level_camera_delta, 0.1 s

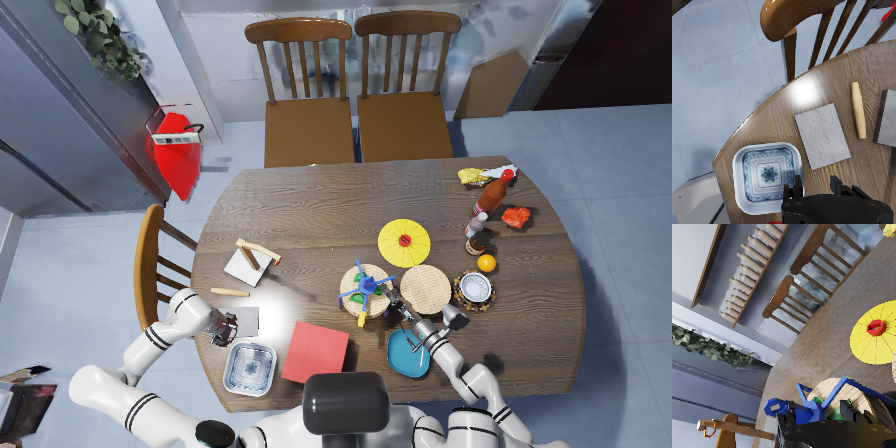R 134 1097 291, -51 35 79, 56 83 0, 60. L -316 1132 183, 0 100 0, 28 0 96, 42. Camera 1302, -2 91 41, 100 2 0

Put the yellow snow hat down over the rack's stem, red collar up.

R509494523501498487501 L500500500500500500501
